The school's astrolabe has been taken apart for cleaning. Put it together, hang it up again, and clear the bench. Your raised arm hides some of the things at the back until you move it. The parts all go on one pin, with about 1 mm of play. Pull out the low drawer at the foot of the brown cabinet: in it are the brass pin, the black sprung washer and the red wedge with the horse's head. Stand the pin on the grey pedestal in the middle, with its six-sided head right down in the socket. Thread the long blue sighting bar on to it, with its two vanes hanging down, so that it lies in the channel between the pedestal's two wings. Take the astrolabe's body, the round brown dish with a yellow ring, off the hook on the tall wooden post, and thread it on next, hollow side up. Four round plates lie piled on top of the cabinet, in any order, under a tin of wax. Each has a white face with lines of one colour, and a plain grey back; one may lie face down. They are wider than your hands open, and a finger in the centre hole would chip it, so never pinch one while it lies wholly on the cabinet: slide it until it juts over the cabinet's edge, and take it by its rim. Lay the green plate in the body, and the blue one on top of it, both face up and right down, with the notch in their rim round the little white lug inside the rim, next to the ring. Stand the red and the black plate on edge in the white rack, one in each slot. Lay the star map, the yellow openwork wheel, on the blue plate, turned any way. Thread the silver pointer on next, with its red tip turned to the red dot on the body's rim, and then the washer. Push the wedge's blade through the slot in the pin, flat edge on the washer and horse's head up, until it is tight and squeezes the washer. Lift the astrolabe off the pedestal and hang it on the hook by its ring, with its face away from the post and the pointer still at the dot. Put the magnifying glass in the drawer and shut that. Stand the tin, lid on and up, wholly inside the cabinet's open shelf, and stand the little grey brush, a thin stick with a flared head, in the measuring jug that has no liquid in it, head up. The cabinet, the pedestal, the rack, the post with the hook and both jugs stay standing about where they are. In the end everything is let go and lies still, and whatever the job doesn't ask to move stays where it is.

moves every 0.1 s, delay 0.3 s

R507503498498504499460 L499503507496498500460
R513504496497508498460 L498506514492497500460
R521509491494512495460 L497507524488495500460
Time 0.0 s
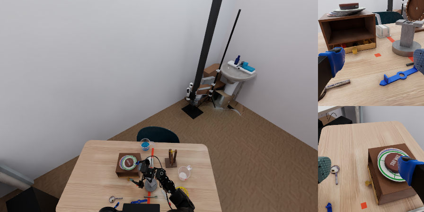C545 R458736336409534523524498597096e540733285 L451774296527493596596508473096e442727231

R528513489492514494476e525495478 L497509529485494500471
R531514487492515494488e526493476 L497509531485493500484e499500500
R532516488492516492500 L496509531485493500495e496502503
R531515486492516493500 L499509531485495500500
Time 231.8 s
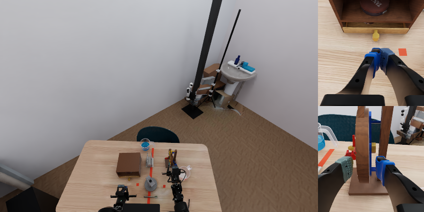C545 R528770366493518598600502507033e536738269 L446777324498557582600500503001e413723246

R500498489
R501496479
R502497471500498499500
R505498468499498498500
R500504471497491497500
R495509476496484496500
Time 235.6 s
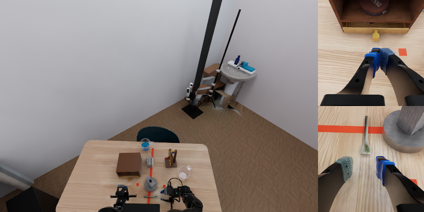C545 R504793313415553500501502600033e551728282 L446777324498557582600500503001e413723246

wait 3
R491503499
R484505498500501500500
R481505498
R485503497499502501500
R489505499
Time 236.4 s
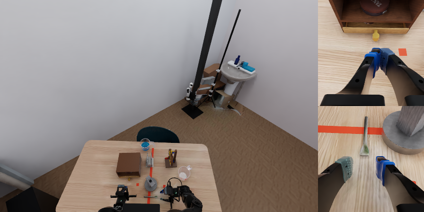C545 R503794313416554500501502600033e551728282 L446777324498557582600500503001e413723246

R493506499
R494508499
R495508499
R495507499
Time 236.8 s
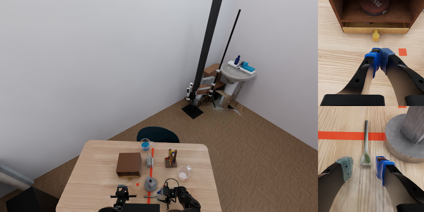C545 R498796313415553501503503600033e548730281 L446777324498557582600500503001e413723246

R495507500
R495505501
R497503500500500501466
R498501500500500500466
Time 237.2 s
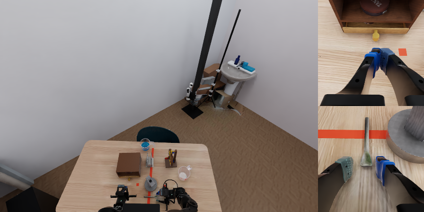C545 R496799312415553501503503600033e545731282 L446777324498557582600500503001e413723246

R501502500500500499479
R501501500501500499485
R501501500500500500485
R501501500500500500485
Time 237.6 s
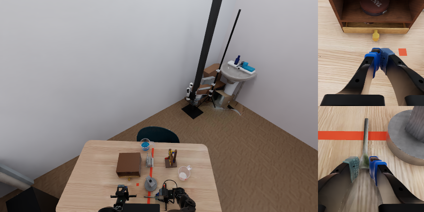C545 R495799313415552501503503600016e543732283 L446777324498557582600500503001e413723246

hold
hold
hold
hold
